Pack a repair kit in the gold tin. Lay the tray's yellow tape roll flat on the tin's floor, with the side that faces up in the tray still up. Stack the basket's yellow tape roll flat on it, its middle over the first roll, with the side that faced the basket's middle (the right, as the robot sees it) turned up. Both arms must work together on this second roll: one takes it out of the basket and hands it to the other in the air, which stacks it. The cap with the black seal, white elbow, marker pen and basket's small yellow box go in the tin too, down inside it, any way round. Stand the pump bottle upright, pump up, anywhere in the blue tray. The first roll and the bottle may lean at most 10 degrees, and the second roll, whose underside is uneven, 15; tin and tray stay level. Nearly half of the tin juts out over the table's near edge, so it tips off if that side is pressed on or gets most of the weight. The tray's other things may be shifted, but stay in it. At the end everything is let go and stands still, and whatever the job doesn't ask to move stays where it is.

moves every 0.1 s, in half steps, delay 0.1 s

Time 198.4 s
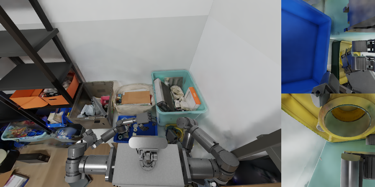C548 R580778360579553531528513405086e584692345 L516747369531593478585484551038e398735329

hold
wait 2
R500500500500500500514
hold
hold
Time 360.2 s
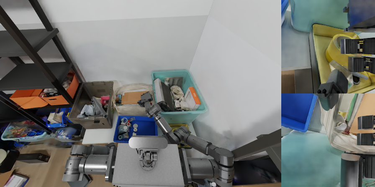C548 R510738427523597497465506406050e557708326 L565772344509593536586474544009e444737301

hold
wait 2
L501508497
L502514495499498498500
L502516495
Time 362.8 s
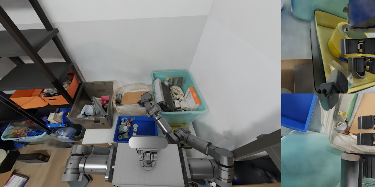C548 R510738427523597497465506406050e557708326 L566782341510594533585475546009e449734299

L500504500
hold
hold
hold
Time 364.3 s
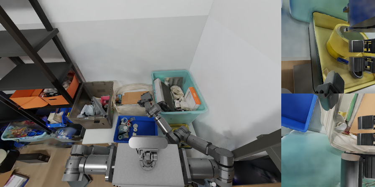C548 R510738427523597497465506406050e557708326 L567777341511594532585475545025e447735299

L473434487503500501509
L474442489503500501509
L476452492503500501506
L487474496
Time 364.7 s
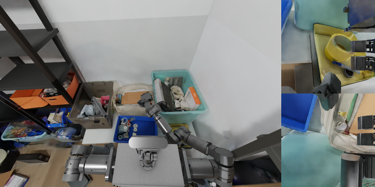C548 R510738427523597497465506406050e557708326 L563766338510594532585475546035e438740300

L496494500
hold
hold
hold
L488498499500500500514
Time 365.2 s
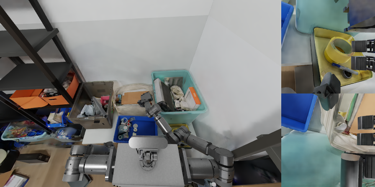C548 R510738427523597497465506406050e557708326 L561762338511594533585474545036e435741303

L476496501500500500514
L472494503501500502507
L472494503
L472494503502500499521
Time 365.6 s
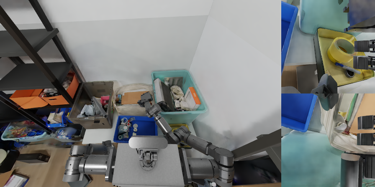C548 R510738427523597497465506406050e557708326 L557762338510594533585475546049e430742306

L471496504500500500521
L472496503500500500509
L473494505
L472496503
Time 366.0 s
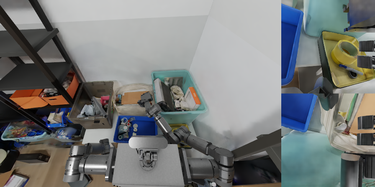C548 R510738427523597497465506406050e557708326 L551760339510594533585474546068e423743310

L472496503
L474496502500500500521
L472494503500500500521
L471494501501500502510
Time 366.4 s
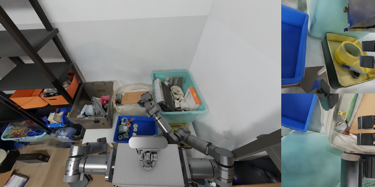C548 R510738427523597497465506406050e557708326 L545759339511594533585474546083e417743313

L472494503
L472494503
L474496502
L474496502500500500520
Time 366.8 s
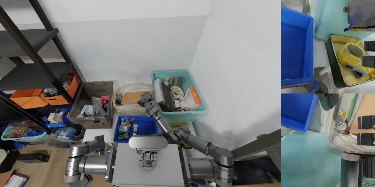C548 R510738427523597497465506406050e557708326 L539758339510594534585474546088e411742317

L474494502500500500520
L475496504500500500510
L479496502
L480496501
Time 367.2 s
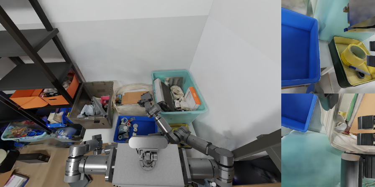C548 R510738427523597497465506406050e557708326 L534757340510594534585474546107e406742319

L483496502
L483498502
L485498501
L489498501
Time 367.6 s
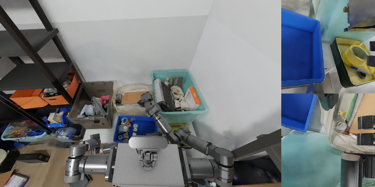C548 R510738427523597497465506406050e557708326 L531756340510594534585474546107e402741320

L491498500500500500514
L490498498500500500514
L489498501500500500507
L491498500
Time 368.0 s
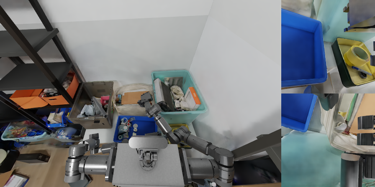C548 R510738427523597497465506406050e557708326 L529756340510594534585474546119e400741320

L491498500
L494498501
L494500501
L493500499
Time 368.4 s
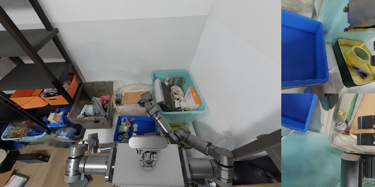C548 R510738427523597497465506406050e557708326 L527755341510594534585474546120e398740321

L493500499
L496498500
L496498500
L496500500
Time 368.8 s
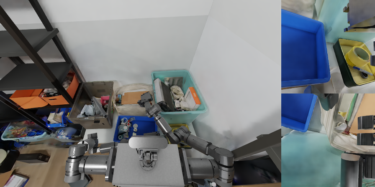C548 R510738427523597497465506406050e557708326 L526755341510594534585474546120e397740321

L496500500
L496498500
L496498500
L496500500
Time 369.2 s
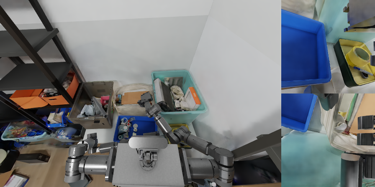C548 R510738427523597497465506406050e557708326 L525755341510594534585474546120e396740321

L496500500
L496498500
hold
hold
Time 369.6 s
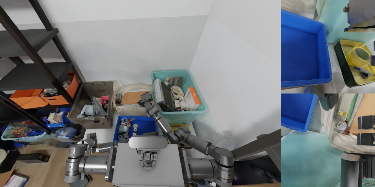C548 R510738427523597497465506406050e557708326 L524755341510594534585474546120e395740321

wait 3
L497500504497498499500e499502498
L497494515491488496500e502510486
L494488532484474490500e505520470
L485482550479460486500e508528453
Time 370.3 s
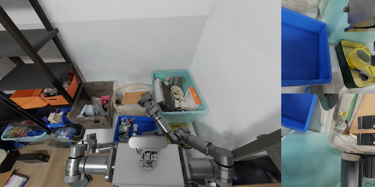C548 R510738427523597497465506406050e557708326 L523754343510595530581475552120e395741319

L473478565475450481500e511530443
L457476574470442472500e510532432
L436476582470436468500e510532423
L415478588474432466500e512528418
